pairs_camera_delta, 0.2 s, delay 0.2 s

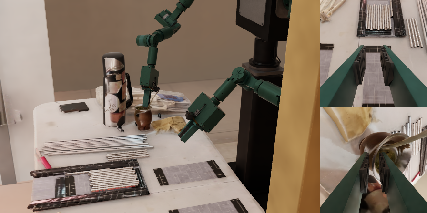R -64 -12 2012, -13 99 -6, -24 -9 -97, 14. L 85 108 1581, -65 75 15, -25 -40 88, 21. Camera 915, 0 -91 -41

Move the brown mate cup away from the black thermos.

R: position x=+19 y=-32 z=-34 rotation rx=+0.0 ry=+0.0 rz=+0.0 grip=-14 | L: position x=+0 y=+0 z=+0 grip=+1
